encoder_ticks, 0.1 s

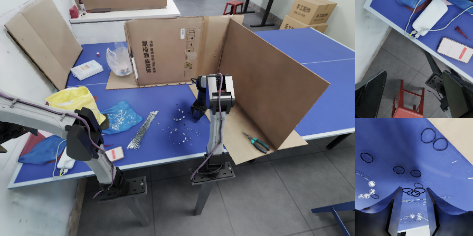R joints -6 114 80 -52 0 37, 352 -227 39, 7 0 -100, -68 -73 -4, 36. L joints 79 89 116 -92 23 39, 97 476 330, 45 31 -84, 57 -82 1, 87. Camera -306 14 793, 66 -12 -75, -18 -98 0
1978,3341,2957,1453,2045,2463,36,2951,3057,3367,996,2307,2494,87

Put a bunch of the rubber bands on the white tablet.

1978,3294,2959,1454,2044,2463,32,2951,3057,3367,996,2307,2494,87
